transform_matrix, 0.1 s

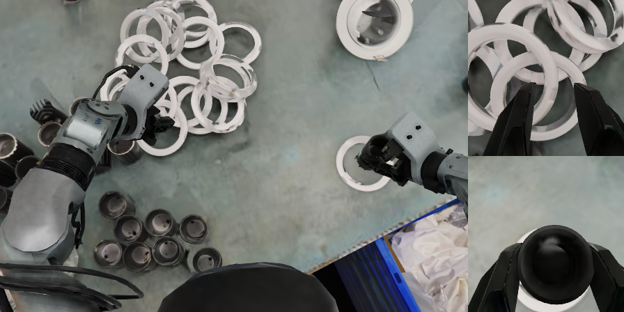R 288 -244 87, 54 44 -72, 62 -78 -2, 45. L 390 115 68, 32 -45 -83, -71 -69 9, 31. Camera 115 16 738, 27 -3 -96, -10 -99 0
right matrix: 0.567 0.621 0.541 0.288 0.436 -0.783 0.443 -0.244 0.699 -0.015 -0.715 0.087; gripper: 0.045
left matrix: 0.620 -0.715 0.325 0.390 -0.565 -0.693 -0.448 0.115 0.545 0.094 -0.833 0.068; gripper: 0.031

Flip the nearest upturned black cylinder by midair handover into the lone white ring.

right matrix: 0.566 0.619 0.544 0.288 0.437 -0.785 0.439 -0.245 0.699 -0.010 -0.715 0.078; gripper: 0.000
left matrix: 0.601 -0.737 0.310 0.393 -0.585 -0.669 -0.458 0.112 0.545 0.094 -0.833 0.058; gripper: 0.030
